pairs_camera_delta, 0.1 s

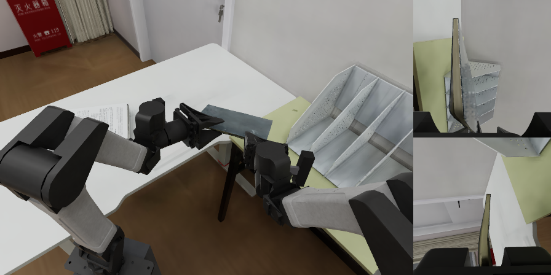R 110 -4 716, 11 -58 81, -7 81 59, 8. L 32 -26 707, 80 -33 51, 10 -76 -64, 41. Camera 716, 2 -66 -75

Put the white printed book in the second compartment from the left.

R: position x=+17 y=+20 z=+1 rotation rx=-4.3 ry=+3.5 rz=-2.7 grip=-8 | L: position x=-30 y=+43 z=+8 rotation rx=-4.9 ry=-4.1 rz=+6.3 grip=+33
